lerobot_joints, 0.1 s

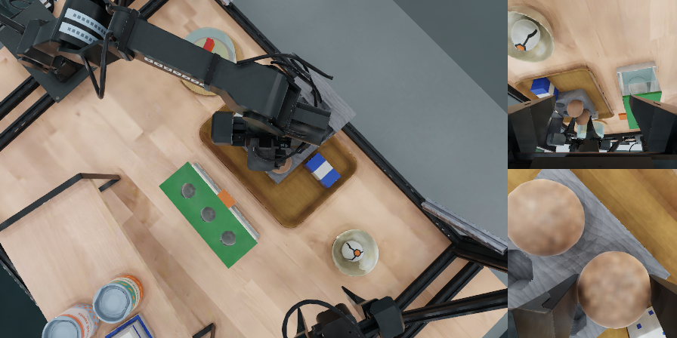R joints 27 136 117 -68 8 73, -196 -29 55, 10 9 -99, 70 -72 0, 47. L joints -17 47 43 -56 0 0, -66 260 164, -16 -47 -87, 95 -31 0, 79. Camera -113 39 732, -4 -5 -100, -73 69 0
{"right_j1.pos": 27.3, "right_j2.pos": 136.5, "right_j3.pos": 116.9, "right_j4.pos": -68.5, "right_j5.pos": 7.6, "right_j6.pos": 72.7, "right_grip.pos": 59, "left_j1.pos": -17.2, "left_j2.pos": 46.7, "left_j3.pos": 43.0, "left_j4.pos": -55.9, "left_j5.pos": -0.4, "left_j6.pos": -0.5, "left_grip.pos": 99}

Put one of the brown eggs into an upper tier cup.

{"right_j1.pos": 27.0, "right_j2.pos": 135.4, "right_j3.pos": 121.7, "right_j4.pos": -74.4, "right_j5.pos": 7.6, "right_j6.pos": 72.4, "right_grip.pos": 50, "left_j1.pos": -17.2, "left_j2.pos": 46.7, "left_j3.pos": 43.0, "left_j4.pos": -55.8, "left_j5.pos": -0.4, "left_j6.pos": -0.5, "left_grip.pos": 100}
